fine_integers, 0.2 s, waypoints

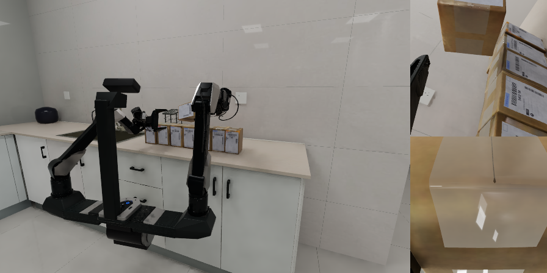R 359 -238 257, 44 87 -21, -33 -7 -94, 83. L 395 -36 203, -17 -97 18, -43 -9 -90, 105. Camera -737 -523 371, 95 20 -22, 21 -98 0
35853,-23842,25719,-16697,6405,-1393,8272,39513,-3585,20311,2138,-17464,20247,10538

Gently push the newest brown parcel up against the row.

36477,-22080,24340,-16786,6590,-589,6233,39513,-3585,20311,2130,-17455,20238,10576
